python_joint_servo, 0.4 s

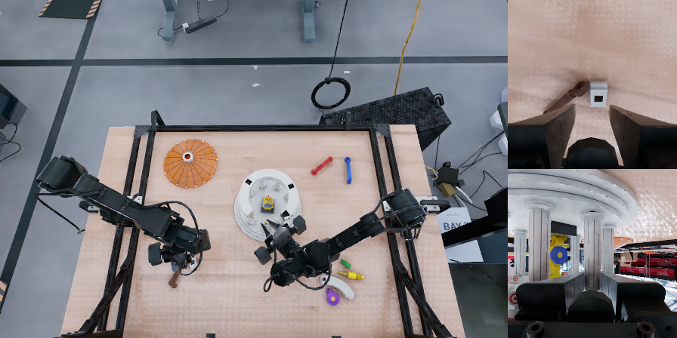R joints 25 120 65 0 66 53, -35 -14 89, 73 59 -34, -63 78 0, 17. L joints -22 83 42 -39 12 52, -128 239 58, -25 -8 -96, 28 -96 0, 36. Camera -265 1 1040, 41 3 -91, 1 -100 -2
right.servo_j([0.434, 2.092, 1.128, 0.006, 1.154, 0.920])
right.gripper.move(0.017)
left.servo_j([-0.377, 1.442, 0.735, -0.684, 0.214, 0.903])
left.gripper.move(0.036)

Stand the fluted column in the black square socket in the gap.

right.servo_j([0.434, 2.107, 1.111, 0.060, 1.153, 0.889])
right.gripper.move(0.000)
left.gripper.move(0.037)
